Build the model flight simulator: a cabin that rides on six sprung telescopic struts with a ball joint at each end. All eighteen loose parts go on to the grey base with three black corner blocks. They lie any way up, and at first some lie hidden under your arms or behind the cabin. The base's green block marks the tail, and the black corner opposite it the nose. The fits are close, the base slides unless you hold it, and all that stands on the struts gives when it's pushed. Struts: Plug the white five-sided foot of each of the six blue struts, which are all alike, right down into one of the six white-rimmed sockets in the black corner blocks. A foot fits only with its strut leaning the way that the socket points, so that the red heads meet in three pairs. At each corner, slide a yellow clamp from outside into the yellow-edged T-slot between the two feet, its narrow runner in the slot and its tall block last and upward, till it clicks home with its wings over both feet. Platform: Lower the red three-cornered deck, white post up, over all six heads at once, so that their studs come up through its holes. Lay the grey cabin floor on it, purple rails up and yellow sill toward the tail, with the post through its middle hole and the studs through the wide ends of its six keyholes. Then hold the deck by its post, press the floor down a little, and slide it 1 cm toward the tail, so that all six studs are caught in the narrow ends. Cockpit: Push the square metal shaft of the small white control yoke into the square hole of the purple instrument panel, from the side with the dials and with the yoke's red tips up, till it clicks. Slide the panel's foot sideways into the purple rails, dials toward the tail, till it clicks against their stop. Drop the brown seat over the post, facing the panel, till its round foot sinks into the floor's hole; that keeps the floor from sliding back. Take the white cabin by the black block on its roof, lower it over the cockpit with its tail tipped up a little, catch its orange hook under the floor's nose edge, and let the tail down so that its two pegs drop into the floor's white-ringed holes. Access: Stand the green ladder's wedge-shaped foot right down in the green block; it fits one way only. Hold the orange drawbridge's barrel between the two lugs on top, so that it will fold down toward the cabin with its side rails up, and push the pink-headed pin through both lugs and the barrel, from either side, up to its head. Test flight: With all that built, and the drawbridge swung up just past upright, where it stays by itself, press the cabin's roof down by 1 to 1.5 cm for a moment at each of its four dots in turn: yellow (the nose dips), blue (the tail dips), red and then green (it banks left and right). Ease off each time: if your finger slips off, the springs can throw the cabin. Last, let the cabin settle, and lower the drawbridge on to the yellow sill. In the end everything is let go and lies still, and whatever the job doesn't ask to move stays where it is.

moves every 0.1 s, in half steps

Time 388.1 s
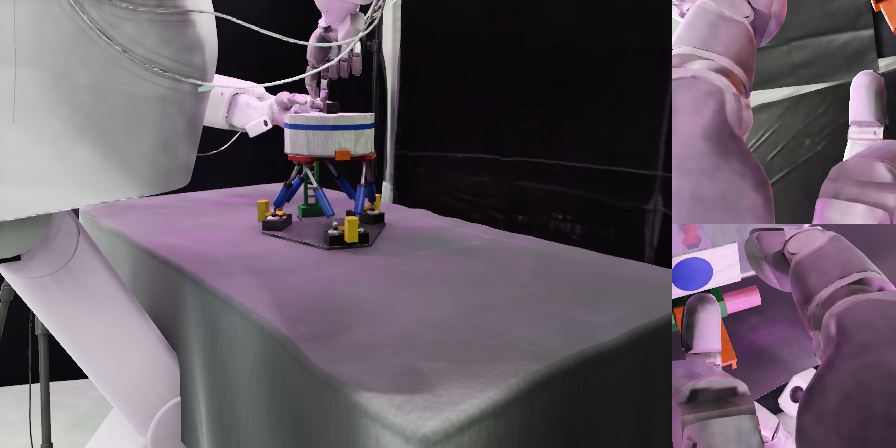C512 R496497535480598492454483413024e516447433 L493503566529504404588537529042e386485566

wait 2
R527492497504500500500e503504488
R589476490515502497500e508514458
R637470472520506493500e510522436
R614480465513506494500e506516446
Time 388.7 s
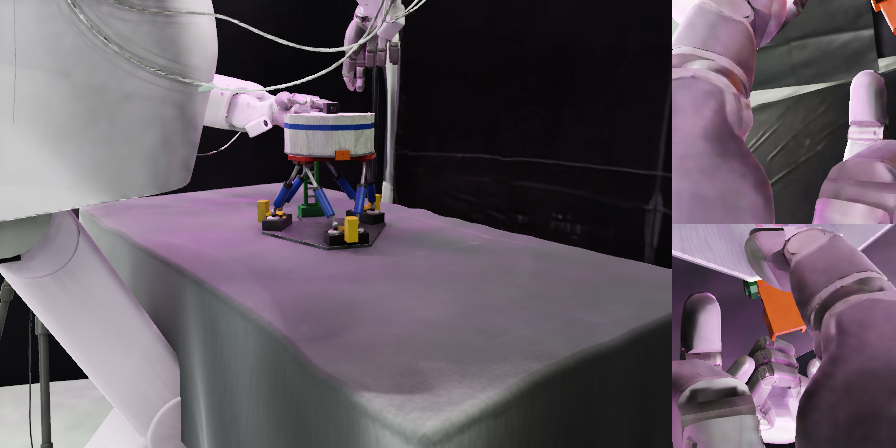C512 R516492531483598503452494412024e518450425 L493503566529504404588537529042e386485566

R548494482e502506478
R506500497
hold
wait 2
R498508496500496507500e499508497
